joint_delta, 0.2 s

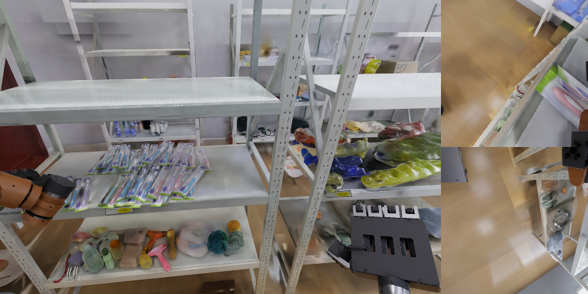R joints 103 -111 37 104 73 77 33, 533 -268 146, 42 -30 -85, -59 62 -51, 47, tips -96 -74 149, -100 -121 152, -76 -139 151, -37 -90 44, -18 -109 36. L joints -73 2 -63 105 -2 -101 60, 550 944 20, 2 21 -98, -16 97 21, 16, tips -98 82 140, -88 100 133, -58 110 136, -36 90 43, -18 109 35. Torso joints 613. Base. Head 14 28. Camera 86 13 619, 86 22 -47, 24 -97 0

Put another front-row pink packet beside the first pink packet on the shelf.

R500500500500500500500499t500500500i501501500m501501500r500500500l500500500 L498505501505495497500515t500498502i495510511m490516509r500500500l499500499 B500500500 E500500
